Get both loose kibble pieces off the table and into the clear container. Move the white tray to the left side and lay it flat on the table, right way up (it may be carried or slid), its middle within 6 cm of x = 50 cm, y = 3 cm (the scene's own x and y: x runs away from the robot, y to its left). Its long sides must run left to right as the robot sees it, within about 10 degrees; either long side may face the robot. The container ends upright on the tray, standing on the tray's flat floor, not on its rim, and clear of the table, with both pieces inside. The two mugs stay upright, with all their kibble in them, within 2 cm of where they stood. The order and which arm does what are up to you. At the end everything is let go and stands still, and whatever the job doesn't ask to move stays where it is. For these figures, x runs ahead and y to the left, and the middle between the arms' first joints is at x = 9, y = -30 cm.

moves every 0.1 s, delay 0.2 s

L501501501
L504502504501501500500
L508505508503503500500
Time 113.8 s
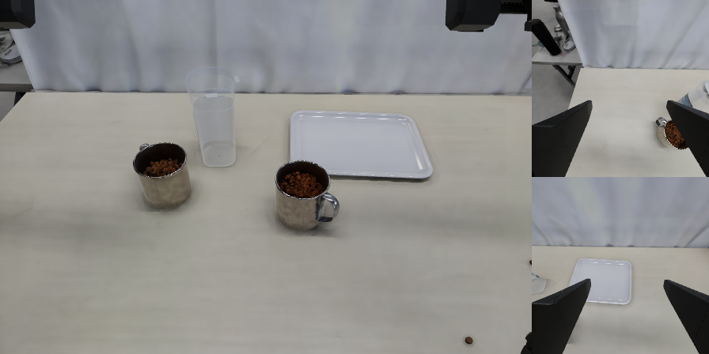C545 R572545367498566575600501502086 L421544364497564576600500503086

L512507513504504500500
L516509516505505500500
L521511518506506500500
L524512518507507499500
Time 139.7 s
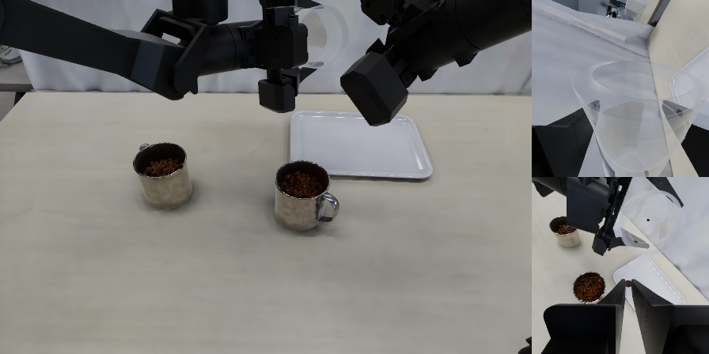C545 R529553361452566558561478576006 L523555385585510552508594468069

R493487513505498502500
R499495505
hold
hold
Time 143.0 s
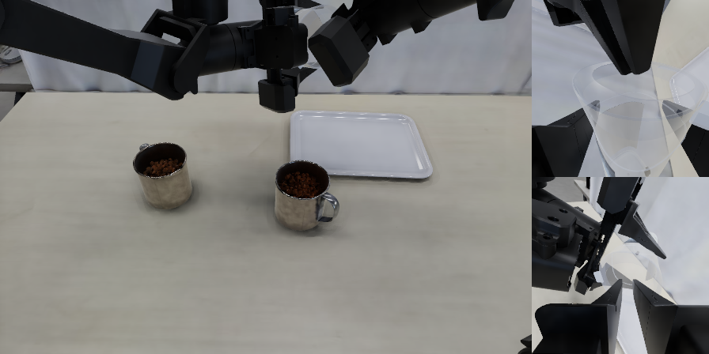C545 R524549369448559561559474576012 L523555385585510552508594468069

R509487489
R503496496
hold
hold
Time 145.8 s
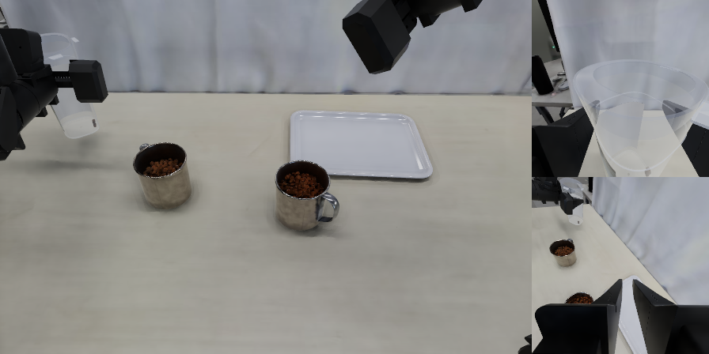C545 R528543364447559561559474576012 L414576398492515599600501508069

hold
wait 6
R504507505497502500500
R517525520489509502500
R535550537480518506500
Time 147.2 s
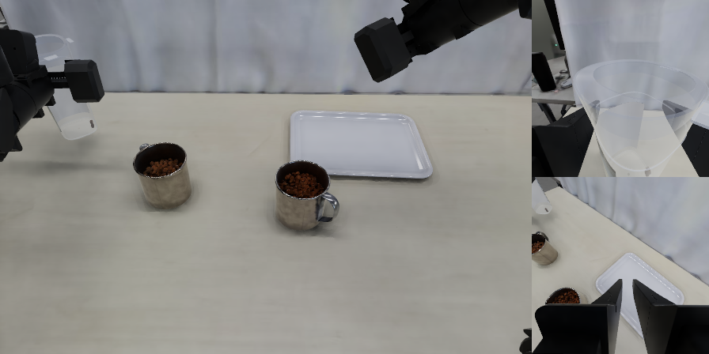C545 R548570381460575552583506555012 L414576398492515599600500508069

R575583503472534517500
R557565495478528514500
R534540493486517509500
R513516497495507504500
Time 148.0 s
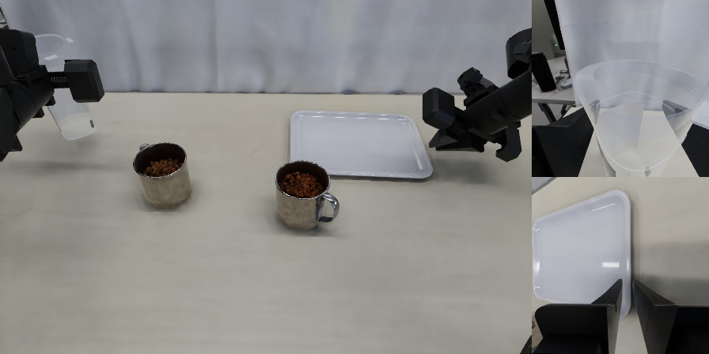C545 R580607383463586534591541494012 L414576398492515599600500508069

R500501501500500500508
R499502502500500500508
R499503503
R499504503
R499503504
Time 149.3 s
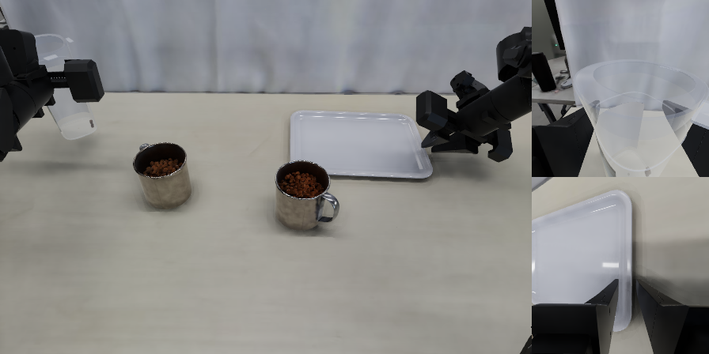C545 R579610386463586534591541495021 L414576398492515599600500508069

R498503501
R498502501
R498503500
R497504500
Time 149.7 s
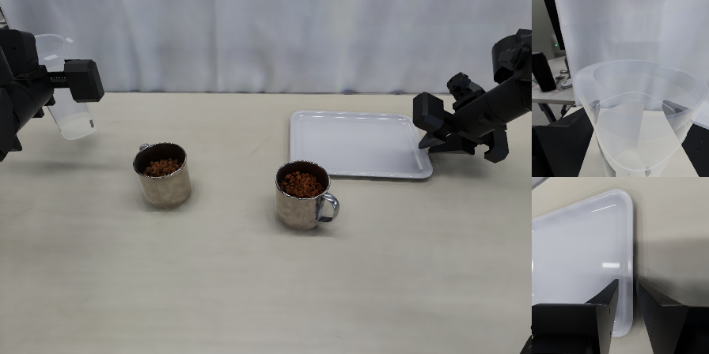C545 R578611386463586534591541495021 L414576398492515599600500508069

R497504500
R498503500
R498504499
R499504500
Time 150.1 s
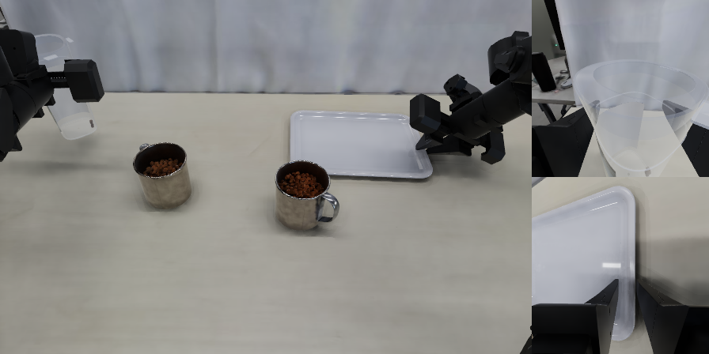C545 R578612386463586534591541495021 L414576398492515599600500508069

R499504500
R500500500
R500500500
hold
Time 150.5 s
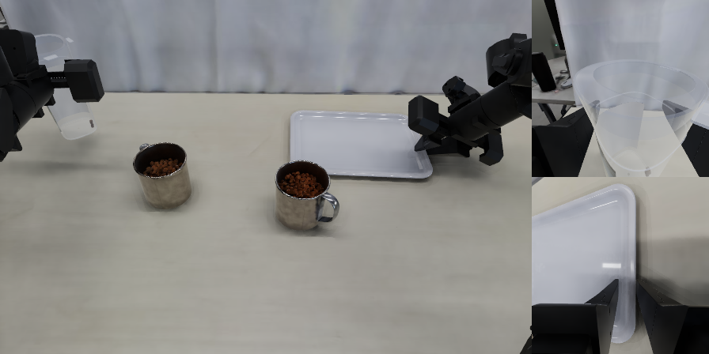C545 R577613386463586535591541495021 L414576398492515599600500508069

hold
hold
hold
R500500500501500500479
R500500500501500500479
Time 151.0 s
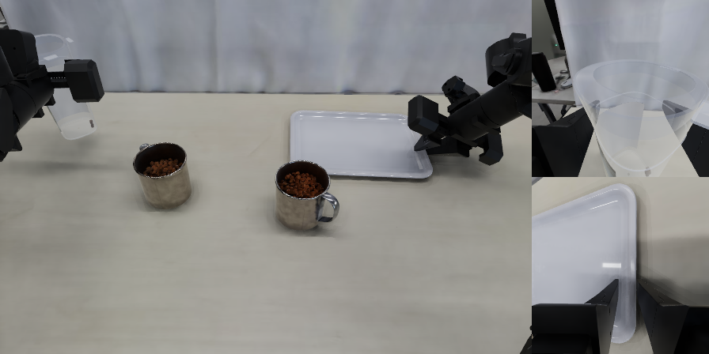C545 R577613387463586534591541495021 L414576398492515599600500508069

R500500500500500500490
R500501500500500500491
R500500500500500500491
R494493500500498500491
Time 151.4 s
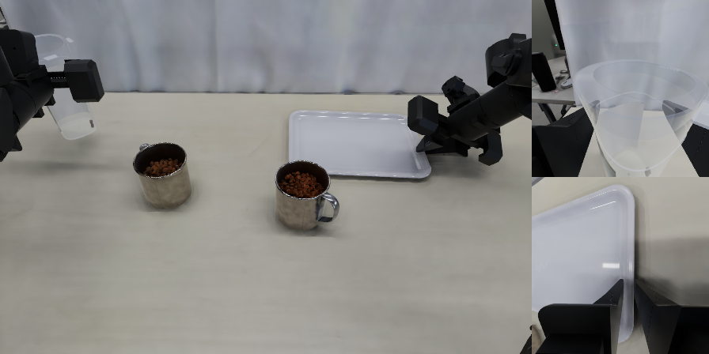C545 R577613387463586535591541495010 L414576398492515599600500508069

R488485501499496499491
R490488501500496499491
R495495501
hold
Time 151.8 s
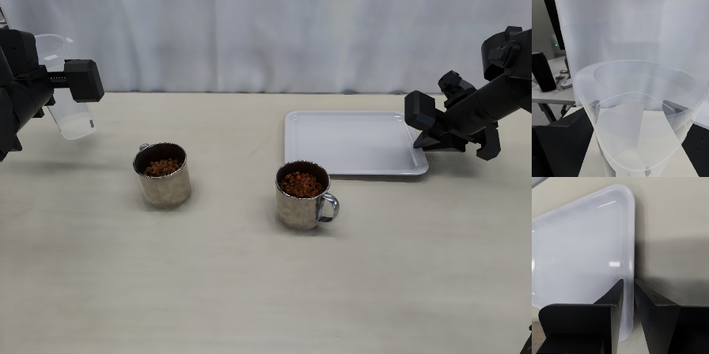C545 R574609387462587533591541498009 L414576398492515599600500508069

hold
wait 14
R497500503
R485499511
R470498522499500500491
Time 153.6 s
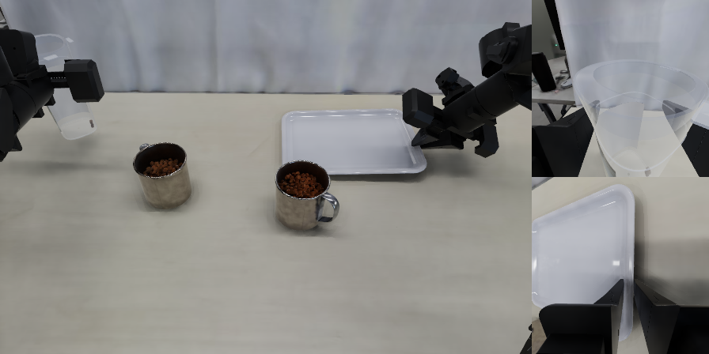C545 R574609387462586533591541499009 L414576398492515599600500508069

R452498531498499500491
R436498535
R420498534
R406499529
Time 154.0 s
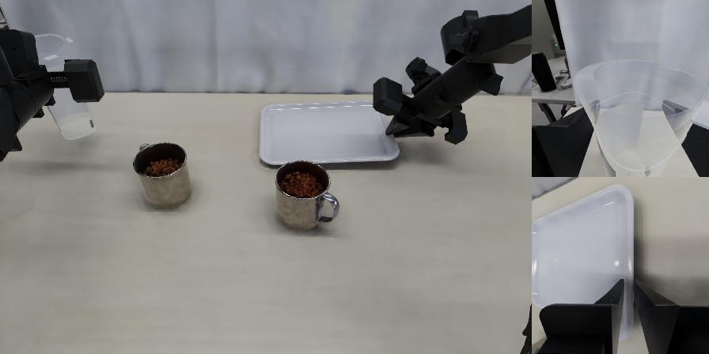C545 R556609398462587531592540500009 L414576398492515599600500508069

R396499521500499501492
R390499511500499503492
R388499499500499504492
R393500488500500504492
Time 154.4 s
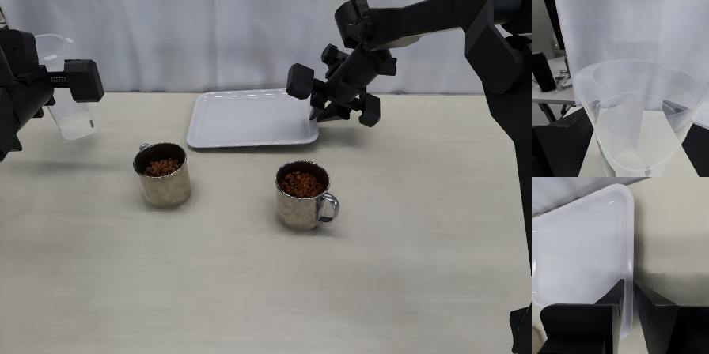C545 R516609406461587530591541501008 L414576398492515599600500508069

R405500480500500504493
R422501477501500503493
R442501479501500503493
R466501487
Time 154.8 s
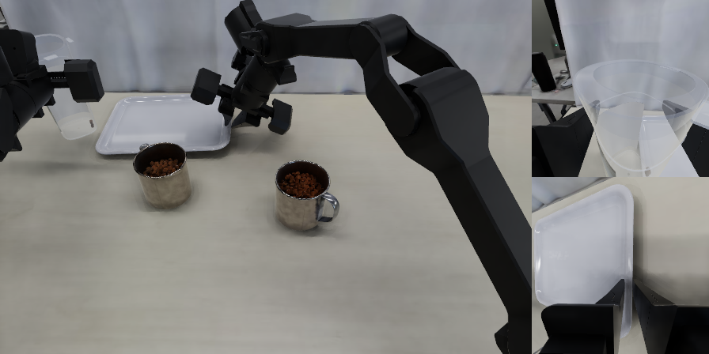C545 R477610398457585530589545502007 L414576398492515599600500508069

R487500495
R498500500
hold
hold
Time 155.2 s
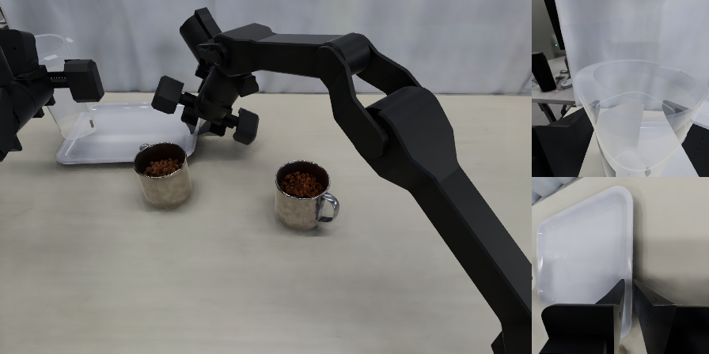C545 R468610394456584530589546502007 L414576398492515599600500508069

hold
R501501500
R501503500
R501504500
R500503500
R500503500
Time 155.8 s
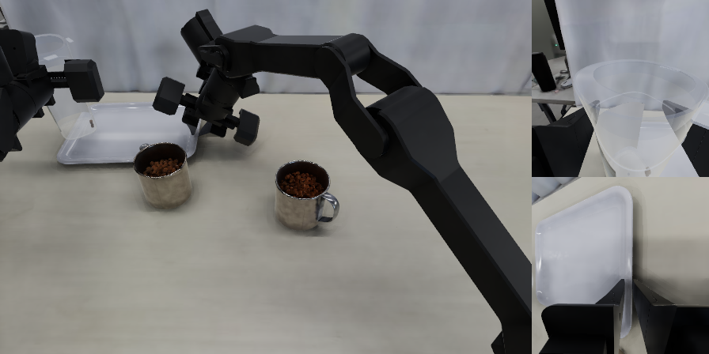C545 R468611395456584531589546502007 L414576398492515599600500508069

R501504500
R500505499
R500505499
R500505499
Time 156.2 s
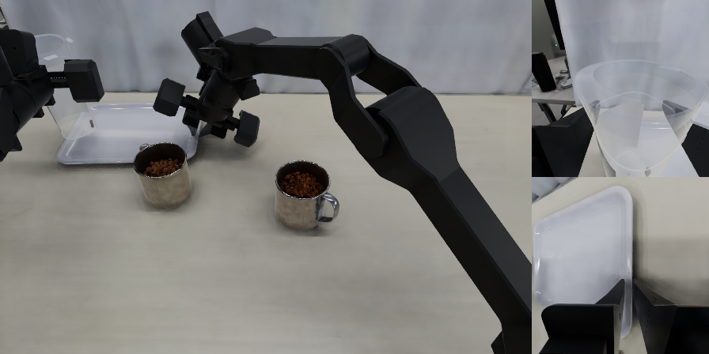C545 R468612395456584531589546502007 L414576398492515599600500508069

R499503500
R499504500
R500504499
R500505499
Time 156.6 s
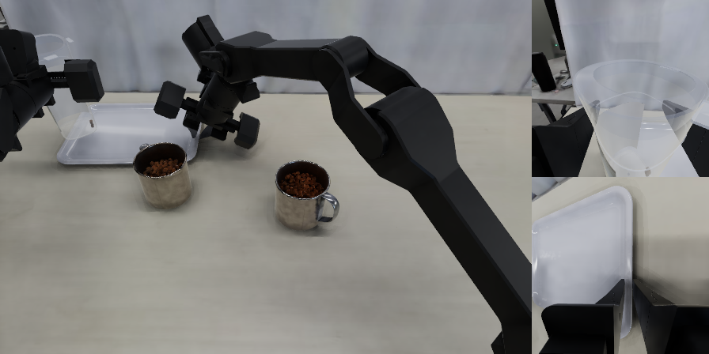C545 R468613395455584531589546502007 L414576398492515599600500508069

R500500500
hold
hold
hold
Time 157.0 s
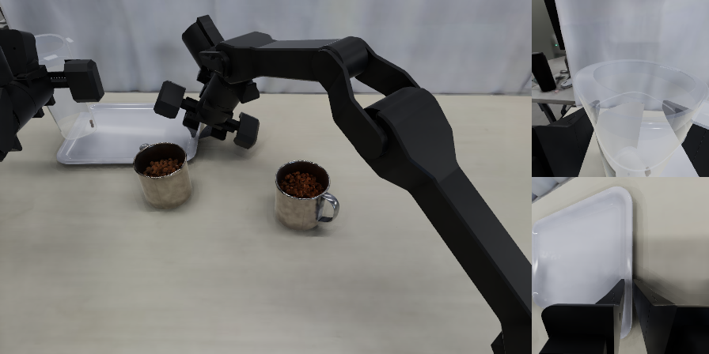C545 R468613395456584531589546502007 L414576398492515599600500508069

R499500500501500500514
R497498500501500500509
R499495497500500500508
R503491496
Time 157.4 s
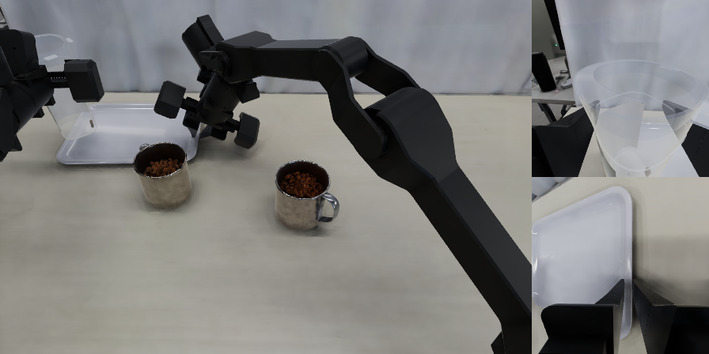C545 R468613395456584532589546502017 L414576398492515599600500508069

R508486495
R512481495
R520471494
R528465493
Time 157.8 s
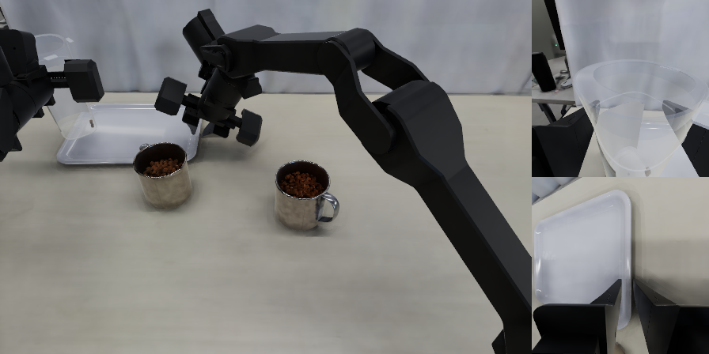C545 R471608393456584532589546501014 L414576398492515599600500508069

R535460494
R536458493
R530464493
R523471494
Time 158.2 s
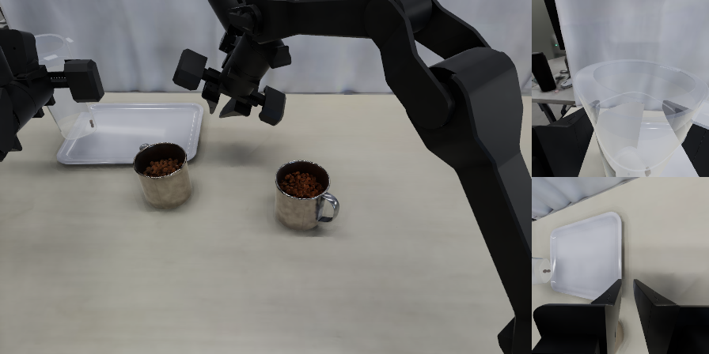C545 R484592392456584532589546501014 L414576398492515599600500508069

R511485497
R504496499
hold
hold
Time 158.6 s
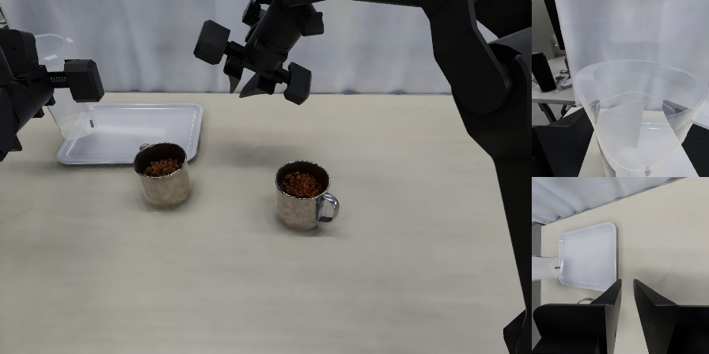C545 R490585391456584532589546501014 L414576398492515599600500508069

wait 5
L526507504500506500490
L573520507500517500490
L588523505500520500490
L551513501500512500490
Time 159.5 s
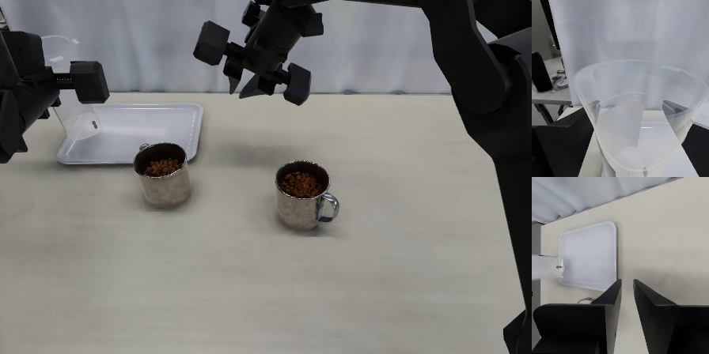C545 R490585390456584531589546501014 L425579399500515599600500500069

L511502500
L497500500
hold
hold
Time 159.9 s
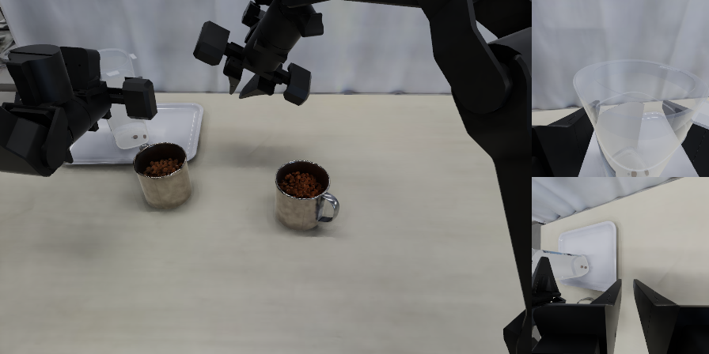C545 R490585390456584531589546501014 L438583400511515598599500489069

L500501500
L500503500
L500503500
L500503500
L500503500
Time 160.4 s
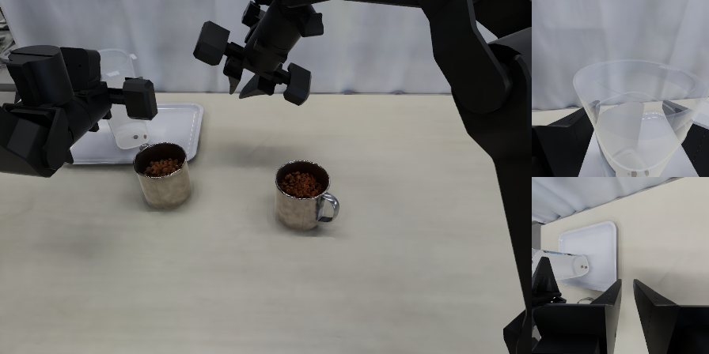C545 R490585390456584531589546502014 L438583400511515598599500488069

L500504500
L500503500
L500504500
L500503500
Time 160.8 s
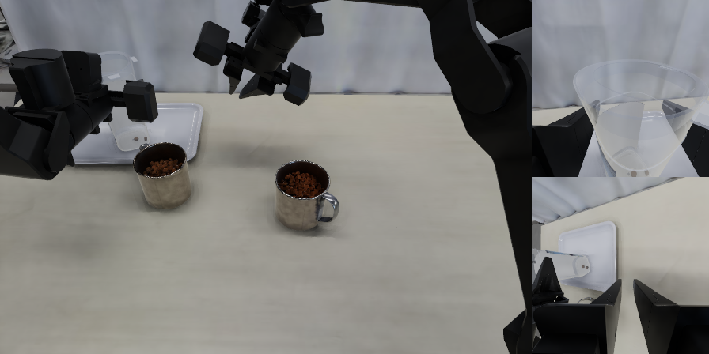C545 R490585390456584531589546502014 L438584400511515598599500488069

L500503500
L500504500
L500500500
L500500500
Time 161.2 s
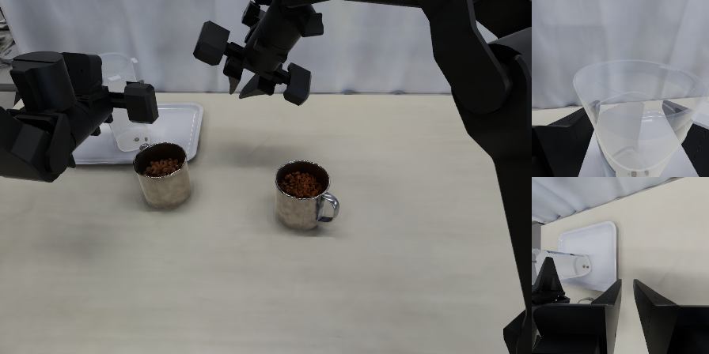C545 R490585390456584531589546502014 L438585400511514598599500488069

hold
hold
L500502499500500500518
L500502499500500500518
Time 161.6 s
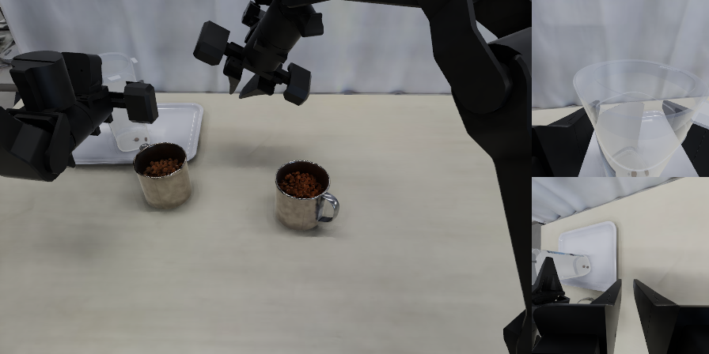C545 R490585390456584531589546502014 L438585400511514598599500488069

L500501498500500500515
L500500498
L499500492
L498498488
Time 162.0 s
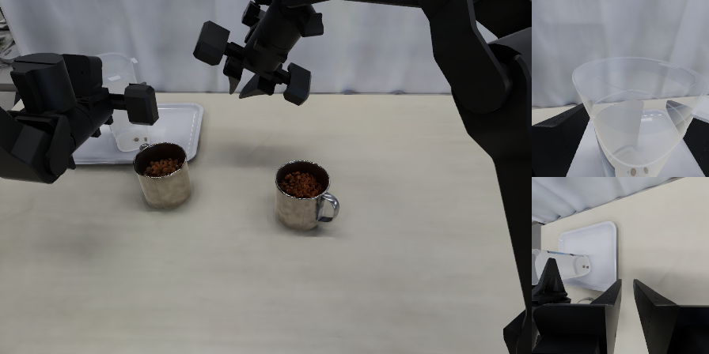C545 R490585390456584532589546502014 L438585399512515598599500488086

L498499485
L498498485
L498498488
L498498488
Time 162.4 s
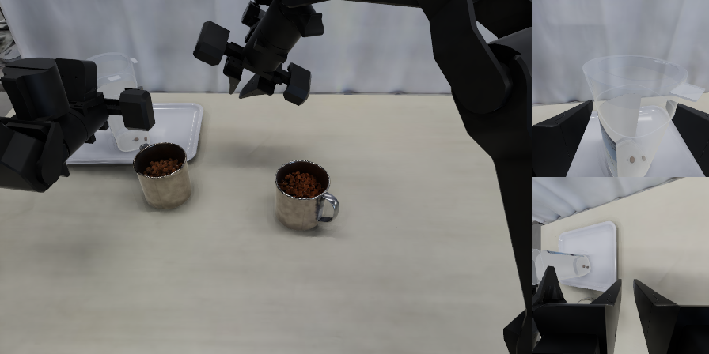C545 R490585390456584532589546502014 L438585394512515598599500488086

L498498487
L498499485
L498498485
L498498487
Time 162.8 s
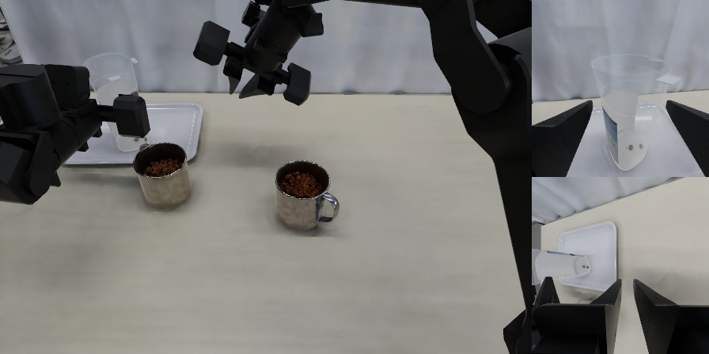C545 R490585390456584532589546502014 L437584388512515598599500488086

L498493485
L498488483
L497482478
L496479474
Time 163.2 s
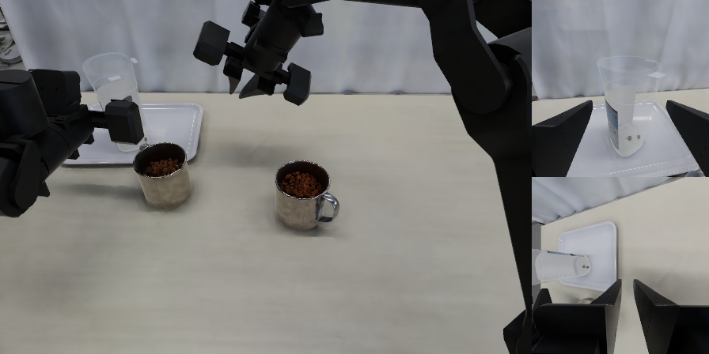C545 R490585390456584532589546502014 L436581383512514598599500488086

L497481476
L497485480
L499491489
L499497496
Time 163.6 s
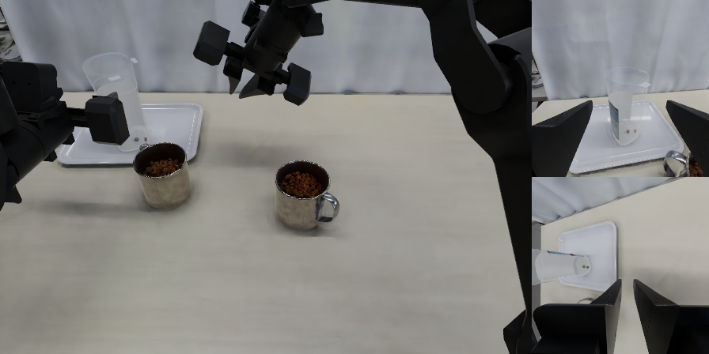C545 R490585390456584532589546502014 L435574374512514598599500488086

hold
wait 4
L498500501498498497500
L496499501495496493500
L495499501493495490500
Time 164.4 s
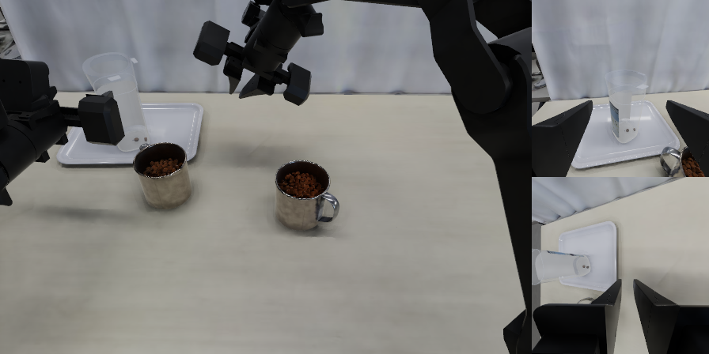C545 R490585390456584532589546502014 L435573373511514598599499489086

L494499500491493488500
L492497498490491486500
L491496495490490485500
L491496492490489485500
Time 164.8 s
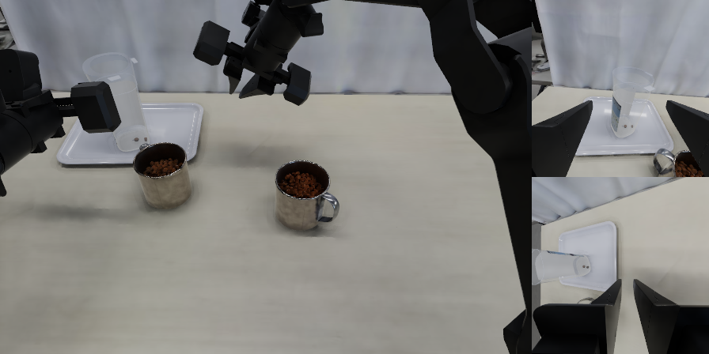C545 R490585390456584532589546502014 L432573372504525597598483500086

L490495490490488486500
L489494488490488487500
L489494486492488488500
L490494485493489489500
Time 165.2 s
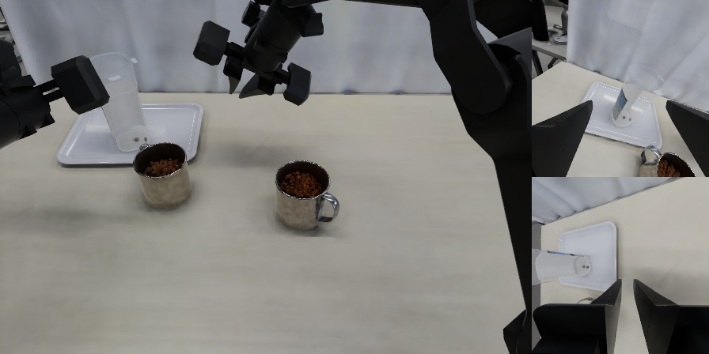C545 R490585390456584532589546502014 L428571368494538592592465520086

L492494487495490491500
L494496489496493493500
L496498493497496496500
L499498498
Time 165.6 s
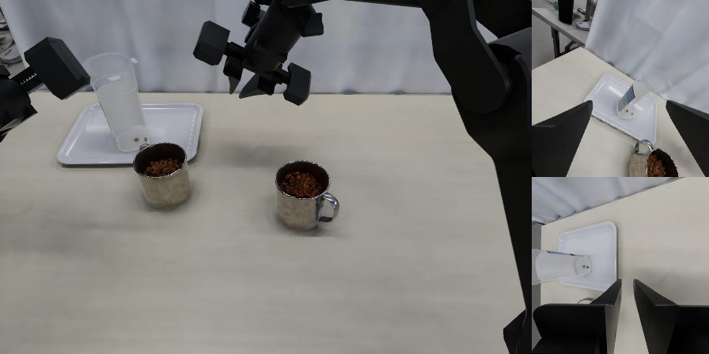C545 R490585390456584532589546502014 L425569363486546588583456536086

hold
hold
hold
hold
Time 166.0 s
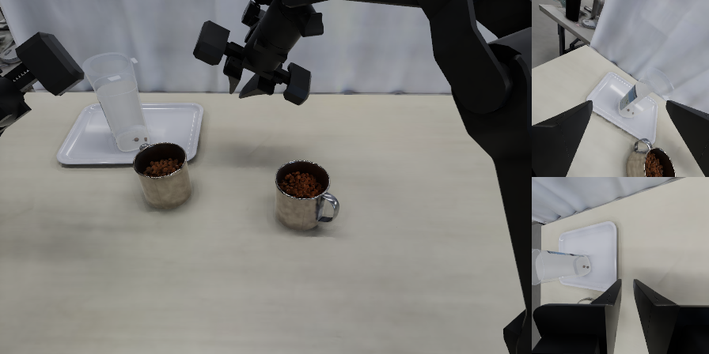C545 R490585390456584532589546502014 L424568362486547587582456537086

hold
L499502501499499499500
L499508504496497494500
L498514509493494488500
L496523513489491483500
L495529515486488479500
L493533516484485477500
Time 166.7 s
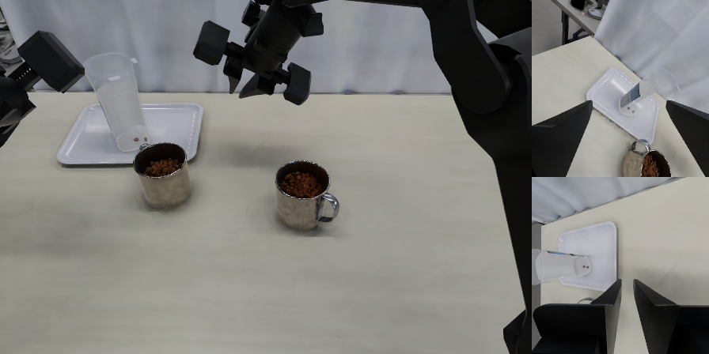C545 R490585390456584532589546502014 L423573365486556582572449548086

L491538515483482475500
L490539513482480475500
L491539510483479476500
L491536507484479478500
